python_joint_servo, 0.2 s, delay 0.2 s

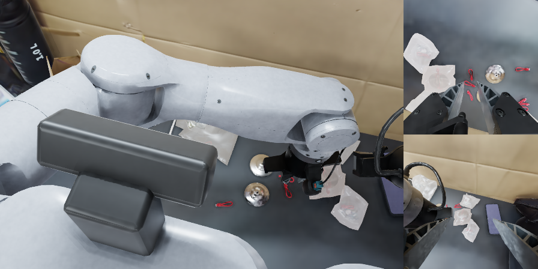R joints -42 12 18 -132 97 30 -19, 353 -288 200, 54 16 -83, 28 -96 0, 82. L joints 22 -101 9 -61 15 9 -76, 342 -161 58, 0 0 -100, -39 92 0, 25. Camera -33 -76 857, 46 13 -88, 27 -96 0
right.servo_j([-0.737, 0.204, 0.308, -2.307, 1.689, 0.523, -0.328])
right.gripper.move(0.082)
left.servo_j([0.391, -1.768, 0.155, -1.069, 0.268, 0.154, -1.324])
left.gripper.move(0.025)

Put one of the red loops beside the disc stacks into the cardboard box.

left.servo_j([0.380, -1.780, 0.215, -1.049, 0.218, 0.152, -1.275])
left.gripper.move(0.024)
